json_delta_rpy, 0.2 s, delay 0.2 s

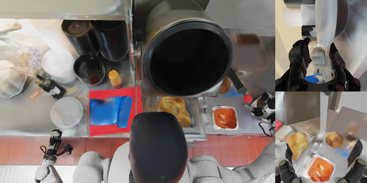R 354 -548 391, 83 47 -29, 49 -87 1, 121. L 187 556 98, 98 -10 -15, -15 -3 -99, 39. Camera 74 49 1256, 33 0 -94, 2 -100 1

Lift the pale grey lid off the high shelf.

{"left": {"position": {"x": 0.0, "y": 0.5, "z": -4.4}}}
